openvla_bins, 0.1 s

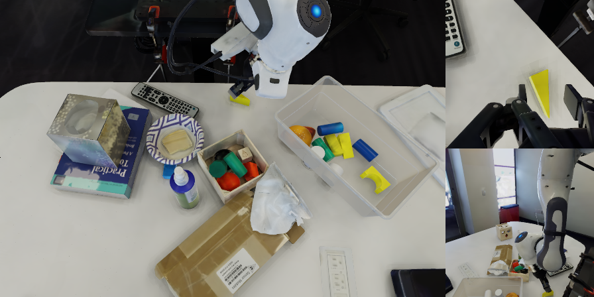R 46 -165 776, -30 15 94, 68 -65 32, 46. Camera 687, 0 -45 -89

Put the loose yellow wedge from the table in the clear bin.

128 128 128 128 128 128 133
